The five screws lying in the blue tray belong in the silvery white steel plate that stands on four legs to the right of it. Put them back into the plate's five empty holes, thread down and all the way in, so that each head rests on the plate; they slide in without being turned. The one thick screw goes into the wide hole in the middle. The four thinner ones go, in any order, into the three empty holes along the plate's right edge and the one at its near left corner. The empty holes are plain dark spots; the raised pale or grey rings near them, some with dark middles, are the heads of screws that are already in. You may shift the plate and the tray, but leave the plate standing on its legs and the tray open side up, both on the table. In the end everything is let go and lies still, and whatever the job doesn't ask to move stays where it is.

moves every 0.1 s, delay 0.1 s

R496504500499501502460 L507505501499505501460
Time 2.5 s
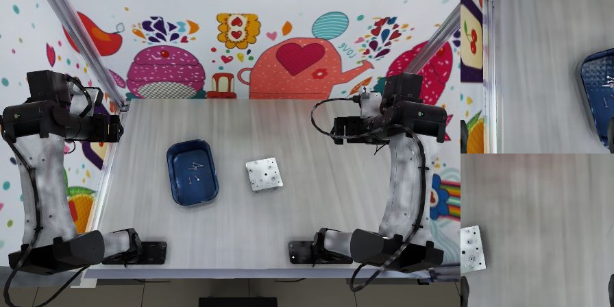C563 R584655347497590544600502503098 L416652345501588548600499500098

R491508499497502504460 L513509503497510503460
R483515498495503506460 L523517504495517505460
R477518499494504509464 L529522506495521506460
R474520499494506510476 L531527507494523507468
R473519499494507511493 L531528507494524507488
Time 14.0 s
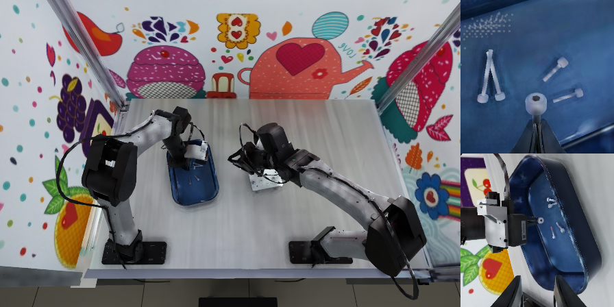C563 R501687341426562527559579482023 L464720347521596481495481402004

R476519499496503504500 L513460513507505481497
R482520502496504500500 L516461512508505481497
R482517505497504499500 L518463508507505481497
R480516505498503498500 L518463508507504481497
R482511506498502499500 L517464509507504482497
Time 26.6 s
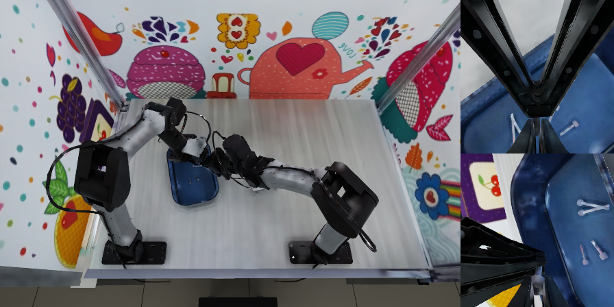C563 R478701344422555528553583482009 L474705346549585479464498407011

R499499500
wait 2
R506496499 L498498501497495501500
R513494498499500499492 L497497501495491502500
R526494496498500495492 L494494503494485506500
R535495495497500493492 L490491503493481511500
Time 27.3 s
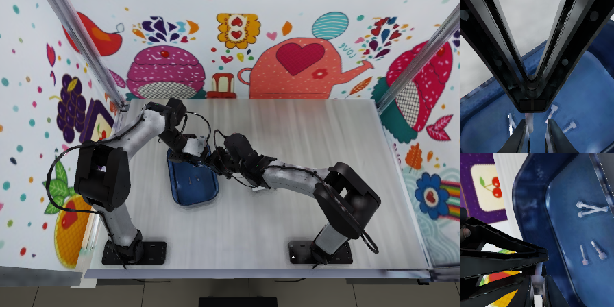C563 R480699344422556528553583481009 L474705346549585479468495405015

R541499496498500491492 L487489504494478515500
R541504493497498490492 L486487507496477516500
R541510490496497489492 L486488506498476517500
R541511490496496490492 L486490504498476517500
R540512490497496490492 L488495500498476517500
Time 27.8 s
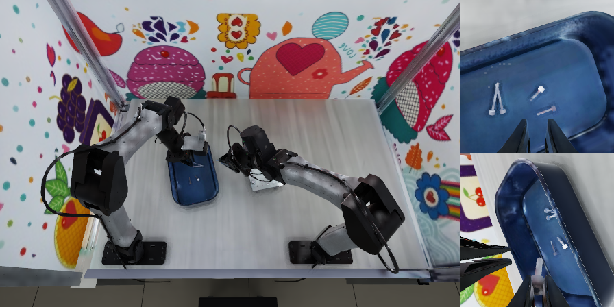C563 R496696345430566528561575475009 L469703345538591483496483401015

R540512490497496490492 L488500497498475517500
R539514490496496490492 L490505495498475517500
R540515490496496490492 L490509493498474517500
R539516490496496490492 L492511496499474517500
R538516490496496491492 L492512497500473516500
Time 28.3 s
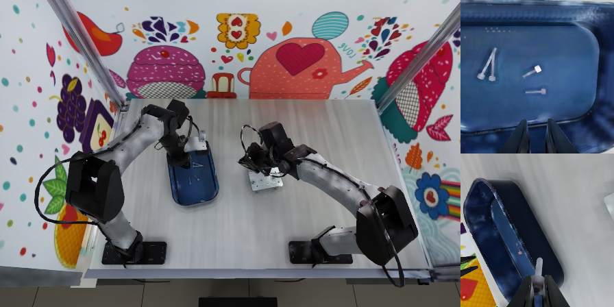C563 R512698344440576525570565471009 L466704342523597489528482406015

R537517490496495491492 L493512499502473516500
R537519490495495490492 L493512499503473516500
R535522490495495490492 L494510501504473516500
R531521491496495492492 L494508502504475514500
R523519491497496493492 L494505504504479512500
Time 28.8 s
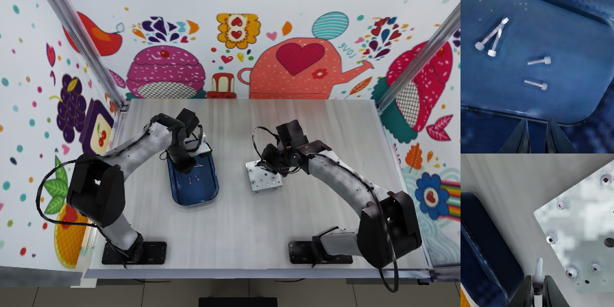C563 R528702344450584521578554468009 L465709340507600494558491419015

R519522489495496493492 L495504504503468509500
R516524488494497492492 L496503504502459506500
R516526489494498492492 L497502503502455504500
R512525489494498493492 L498502503501465503500
R511526488494498494492 L498501503501459503500
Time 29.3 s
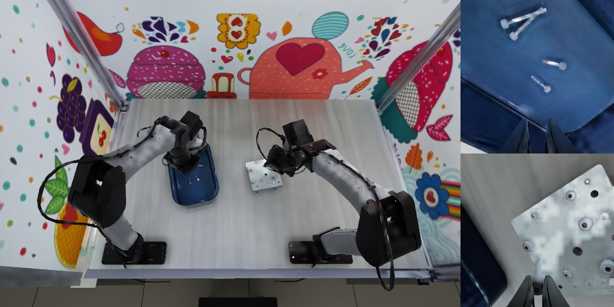C563 R533705344454587520581550470009 L464710341502600497586497449015

R509525488494499495492 L498501503501452503500
R508525489494499496492 L499501503501450503500
R507522490495499497492 L499503503501456503500
R506519491495499497492 L498506503501463503500
R505517490495499497492 L498507503501472503500
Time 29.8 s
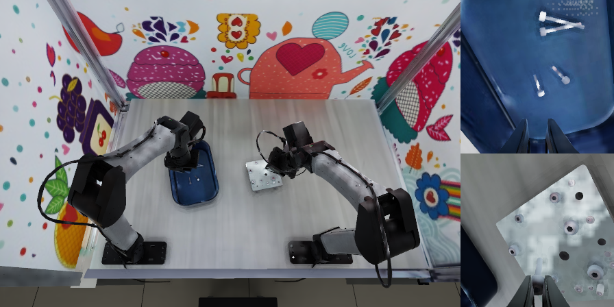C563 R534708344456588519582548469009 L465710341502600497600498500015

R504516490495499497492 L498507502501478503500
R504515491495499497492 L498506502501486503500
R504515491495499497492 L498505502501492503500
R504513492496499498492 L498503502501496503500
R503508494497499498492 L498503503501498503500
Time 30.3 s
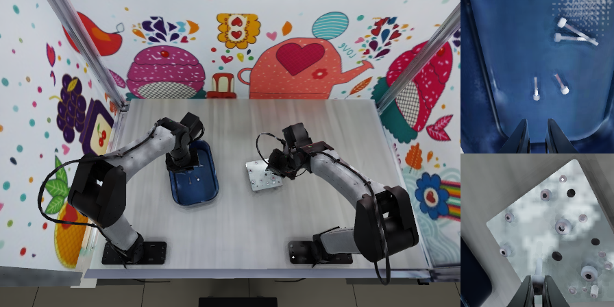C563 R535710342457589516583546469009 L465712341502600497597499522015

R501504497 L498503503501499503500
L498503502501500503500
L498503502
L498503501
L499503501
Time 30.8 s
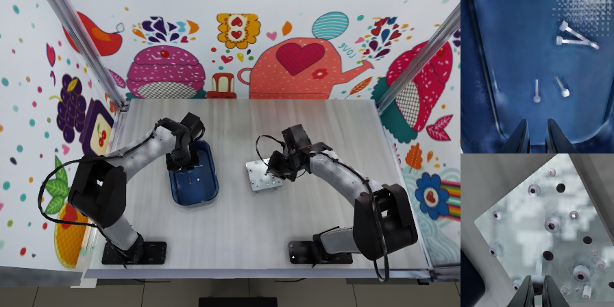C563 R536712341458590514584544468009 L464712341500600499597500523015

L499503500
L500502500
L500502500
hold
hold
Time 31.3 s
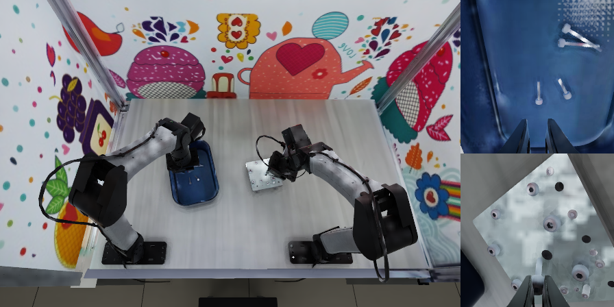C563 R536712341458590514584544468009 L464712342499600499597501523015

hold
hold
R502499502501501499492 L501511500
R503500502 L501519500500499499500
R503500502502501498492 L499522498
R502500501 L498520495
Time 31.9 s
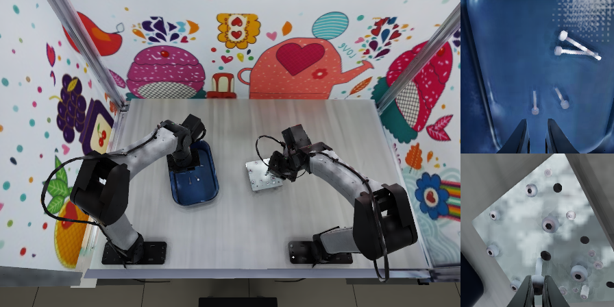C563 R536712341459590514584543468009 L465716343500600500597500523015

R502501501500501499492 L499517497
R501501501 L499515497
R500501500 L499513497
R500502500 L499510497
R501502500 L499509497
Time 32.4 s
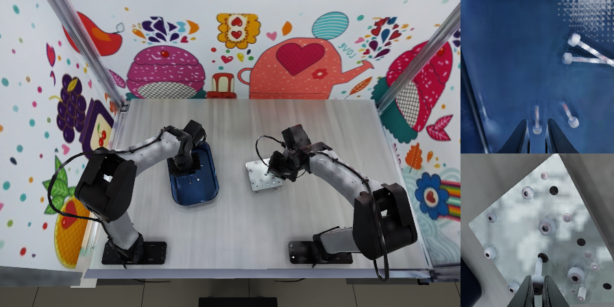C563 R536712342460591514585542468009 L464722342500600499597500523015

R501503499499501500492 L499510497
R501504499 L499510497
R500504499 L499508497
R501504499499500499492 L499504497
R501504499 L500502498
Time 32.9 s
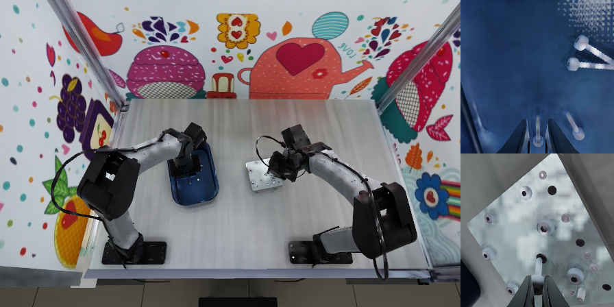C563 R537713341460591514585542467009 L464725342500600499597501523015

R501503499 L500502498
L500502498
L500502498
L500501498
hold
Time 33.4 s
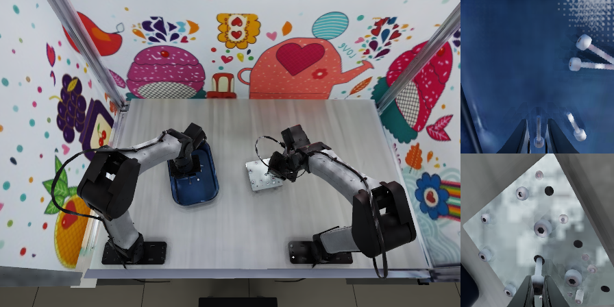C563 R537714341461591513585541467009 L464726342499600499597501524015

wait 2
R501503500498500497492 L500502499499498500500
R501504501497500494492 L500504499499496500500
R500504503496501489492 L500506499498496500500
R498501506496501485492 L500507499498498500500
R498502506496501482492 L501507500
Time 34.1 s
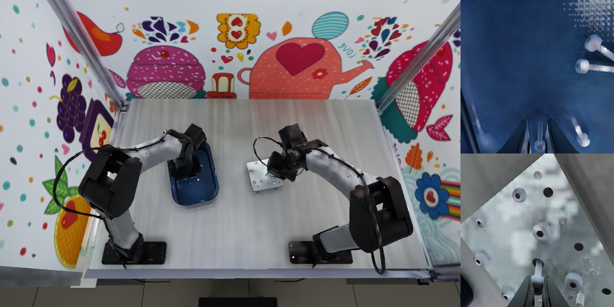C563 R537715341466594509587535466009 L464727341499600497596502527014

R497501506496501481492 L501506500499499500500
R496501507496501481492 L500504500
R495500508497502481492 L500503499
R495499509499502484492 L500503499
R494499509500502487492 L500503499
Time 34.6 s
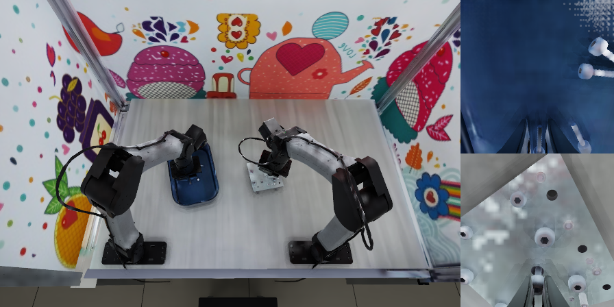C563 R535717341490600498594509466009 L464728341499600497596502527014

R494500509501503492492 L500503499499500500485
R494501509502503496492 L500503499499500500485
R495502508503502498492 L498502498
R495502507503502499492 L498502498
R495501506 L498502498
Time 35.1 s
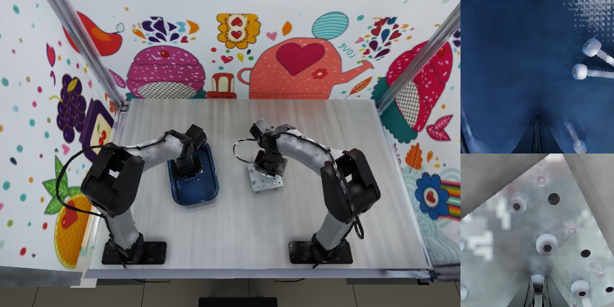C563 R535719342500600496594499465009 L465728342500600497596501528002

R495501506 L498502499
R495501506 L498502499
R495501506 L498502499
R495501506 L498502499
R496501506 L498502498
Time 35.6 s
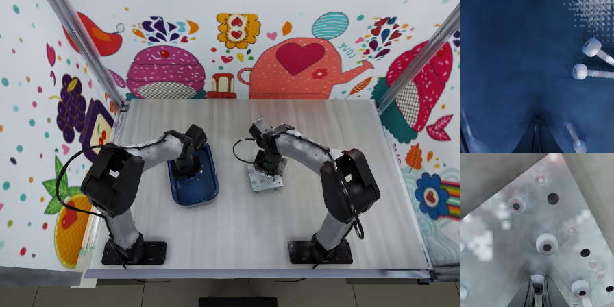C563 R535719342500600497593499464009 L465728342500600497596501528002

R497501504 L499502498
R498501502 L498502498
R499501501 L498502498
L498502499
L498502498
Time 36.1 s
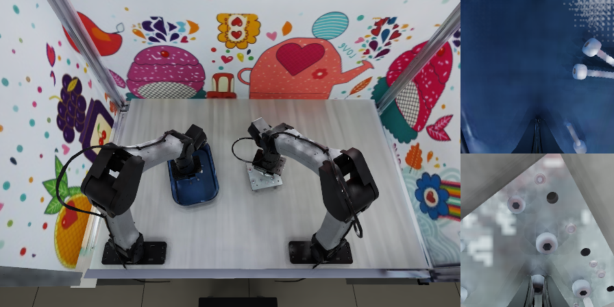C563 R534719343500600498593499464009 L465728342500600497596501528002

R500501500500499500514 L498498499500497501498
R499501500500499500511 L498493499502495500499
R498493500501499502508 L499485499500489496499
R498483497501499504500 L500477499498484491499
R491471496503499512500 L502469501497481487499
R484458496506499519500 L506462507498479484499
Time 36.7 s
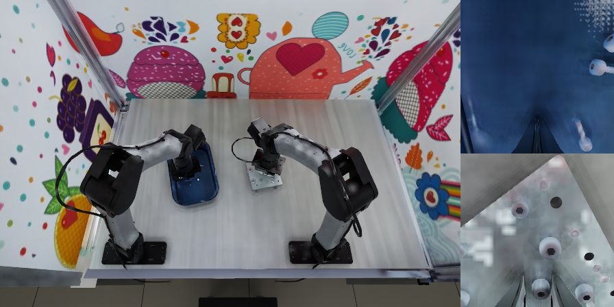C563 R534719344500600499593500464020 L464728340502600492593501537002

R475450494508499524500 L511457511499479482499
R470451491508499526500 L514455514500480481499
R467460486506499526500 L515455514499480482499
R464466481504499525500 L515455514498480482499
R462470480503499525500 L517455515497480482499
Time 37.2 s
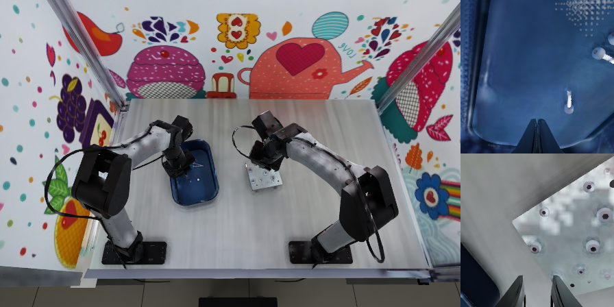C563 R523704346474595514589530467020 L464719339519597484579494561002

R461472481503499525500 L518456515496480482499
R460476481503499525500 L521459517495480482499
R460479480502499524500 L523463517493480483499
R461483481501499524500 L523470516492479488499
R462486482501499523500 L522478514491478494499
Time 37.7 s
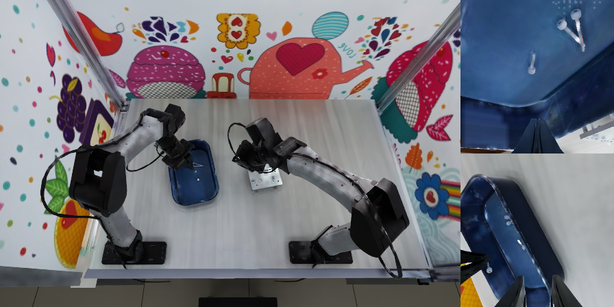C563 R504695345445579525575561474020 L470709343539590481560491579002

R478491483499499516500 L515483510494484497499
R481495485498499513500 L512484509495484498499
R480496489500499514500 L511486507495486499499
R478497490501498514500 L511486507495486499499
R489505488498498507500 L509487506497490499499
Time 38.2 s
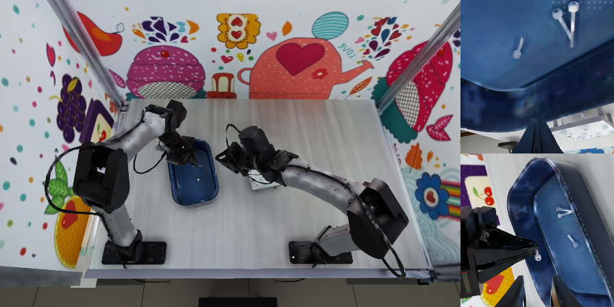C563 R491691344427561531558579480020 L473707346544588480542500591002

R493511490496498502500 L507487505499494498499
R492508492496498501500 L507486505501497498499
R491506494497498501500 L507487505502499497499
R492503495 L507487505503500497499
R492498497 L506487505503500497499
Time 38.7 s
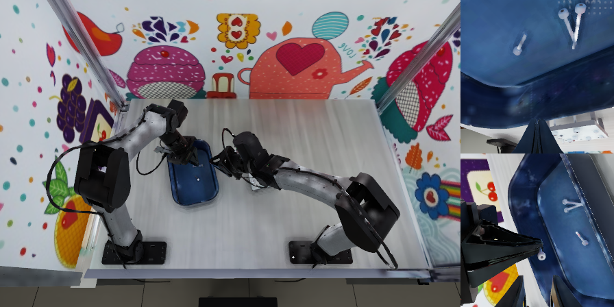C563 R487696343425560529555580478020 L473707346544588480535504594002

R494495498 L505489504503500498499
R493494499 L503491502
R492492501 L502493501
R491492501502498502500 L501494500
R493491501 L500495501
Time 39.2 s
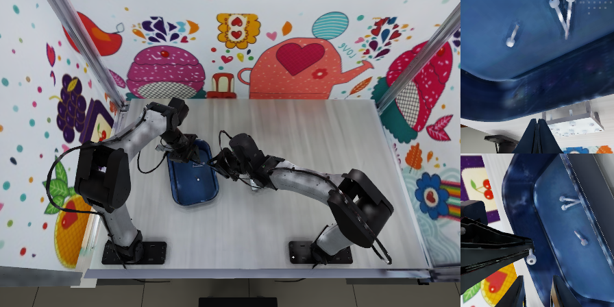C563 R484699342425560528556580477020 L475705347545587481535502594002

R495489500 L500496500
R497488500 L500496500
R497488500 L500496500
R497488500
R497488500
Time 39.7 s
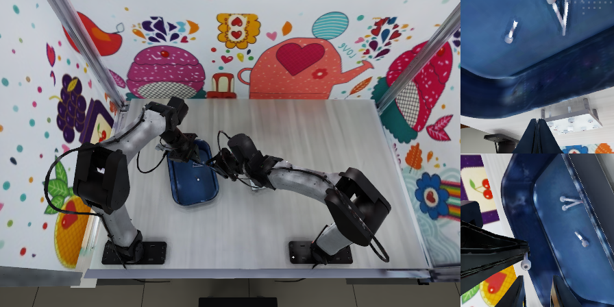C563 R484699342425560528556580477020 L475704347546587482535500594002

R498489500
R499491499
R500493499
R500494499
R500494499
R500495499
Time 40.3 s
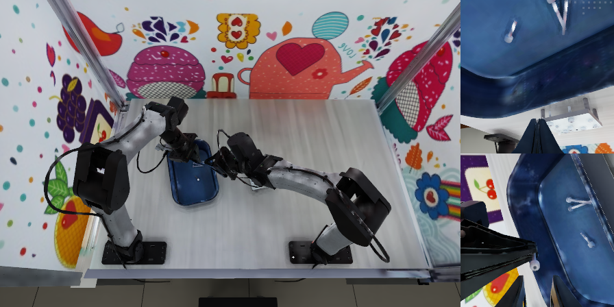C563 R483697343425559528555581478020 L475704347546587482535500594002

R500496499
hold
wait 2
R496505500
R493509501
R492511501500499500500
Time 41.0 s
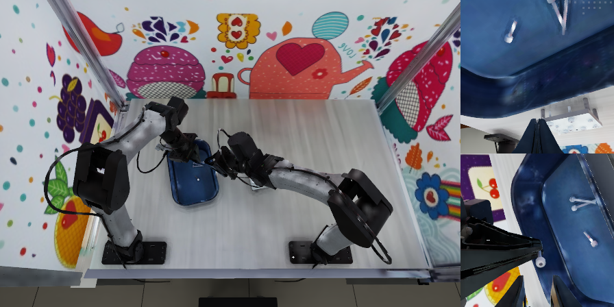C563 R483696343424558529554581479020 L475704347546587482535500594002

R491515502
R492518503499499499500
R492518503
R493517503499499500500
R493517502
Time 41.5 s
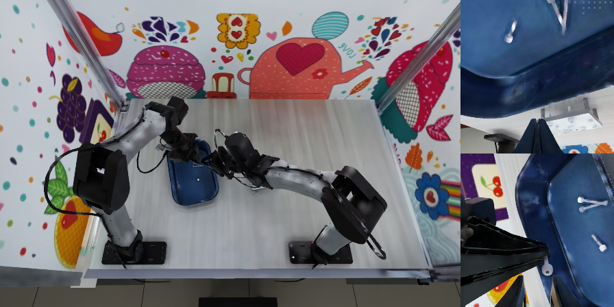C563 R480697343422556529553583481020 L475704347546587482535500594002

R494517501
R496517500
R497514500
R498512501
R498512501
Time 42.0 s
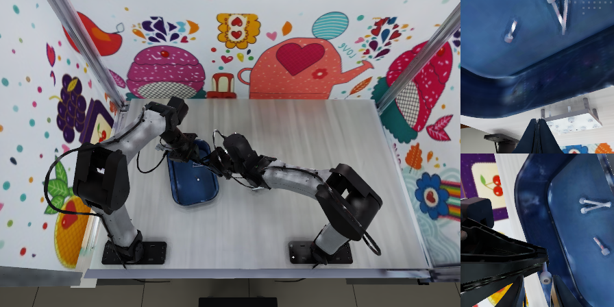C563 R478699344422556528553583482020 L475704347546587482535500594002

R498512501
R499510500
R500505500
hold
hold
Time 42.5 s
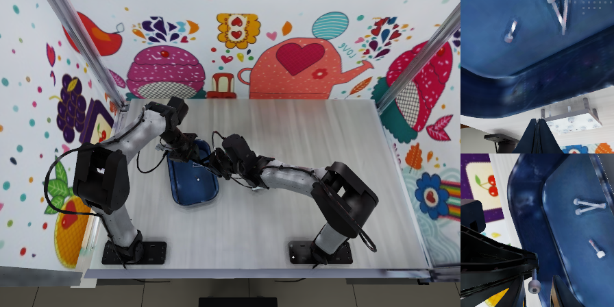C563 R478701344422557527554582481020 L475704347546587482535500594002

hold
R500501500500500500480
R500501500500500500481
R501502500
R501502499
hold
R501502500 L499501500499500500514
R501502500 L499501500499500500512
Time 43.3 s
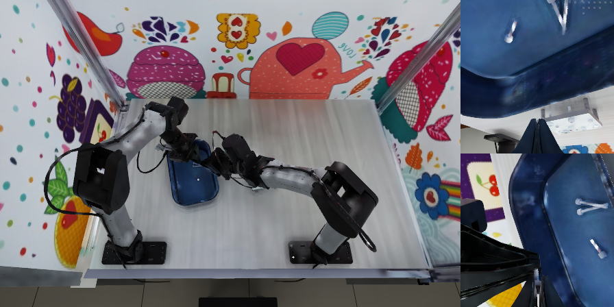C563 R478701344422556527553583481006 L475704347546587482535500594004

L500501500499500500508
hold
hold
hold
R512498499500501499496 L497498501501502499500
R524495498500501498496 L495495503501504499500
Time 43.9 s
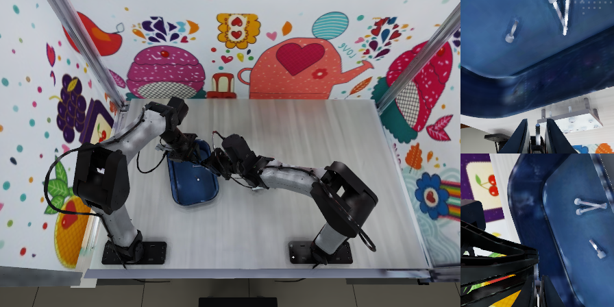C563 R478701344422557527553582481006 L475704347546587482535501594013

R539494498498501495496 L493492503504506501500
R546489500499500494496 L492490507507507503500
R546486504501500494496 L490490508508507505500
R546489503501499494496 L489492506509508507500
R546494502500498493496 L488493504510508508500
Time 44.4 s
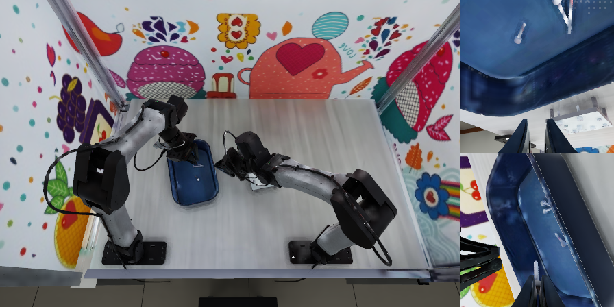C563 R492701343429565525561576475006 L473702346542589480541501591013

R546495502500498493496 L488494502510509508500
R545496502501498494496 L491497500511509508500
R545496502501497494496 L495502498510510509500
R545498501501497493496 L496507496509510509500
R544499501501497493496 L496511497508509509500
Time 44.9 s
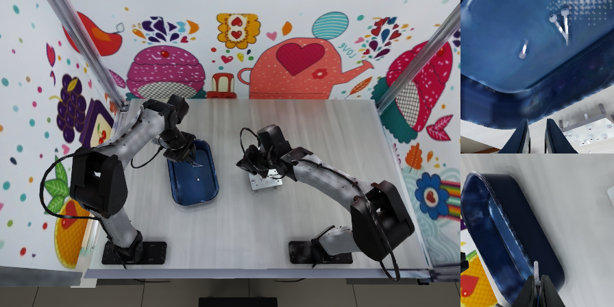C563 R511702344437575522569566470006 L471702345532593485549497587013

R543498502501497494496 L495513498507509510500
R542498504502497494496 L496512498507509510500
R541499505502497494496 L496512499507509510500
R540499506503496494496 L495512499507509510500
R537498507503496494496 L495511500507509509500
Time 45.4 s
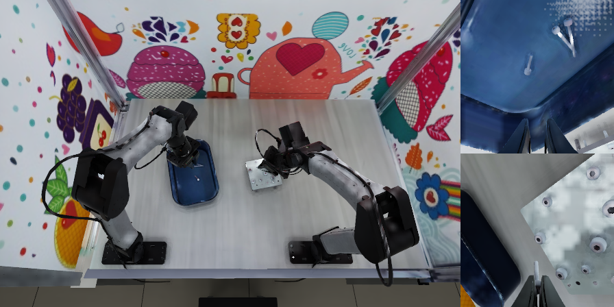C563 R529706343447583516576555465006 L471707344521597489558497581013

R525495507505496496496 L495508500506507507500
R519497507504496496496 L495507501505507507500
R518501506502497495496 L496506501505507507500
R519503506501499495496 L497506502505507507500
R518504506501499494496 L496507501505506507500
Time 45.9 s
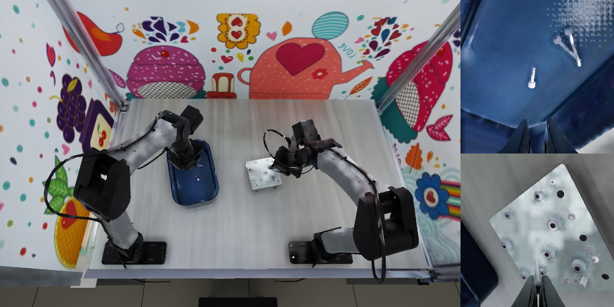C563 R539708344452586514580550468006 L470710344513599492565498576013

R517503506501500495496 L496507501504505506500
R513501506502500496496 L496506500503504505500
R511501505502500497496 L496505501503505505500
R509503504 L497505501503506506500
R509506504 L497506501504507507500
